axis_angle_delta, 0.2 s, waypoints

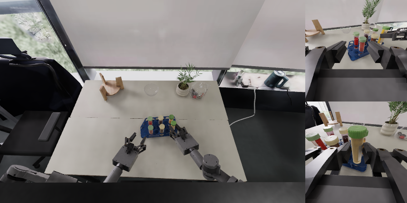R 536 -115 108, 85 35 -39, 36 -93 -3, 27. L 451 92 151, 86 -36 -36, -38 -92 0, 52. Base. Camera 108 0 945, 60 2 -80, 0 -100 -2

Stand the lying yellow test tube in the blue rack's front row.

right position: -0.3 -0.1 -0.5; rotation: -0.35 -0.88 0.33 2.0; gripper: 1.3
left position: -0.1 0.0 0.0; rotation: -0.26 0.58 0.77 0.4; gripper: 5.2
base: -0.1 0.0 0.1
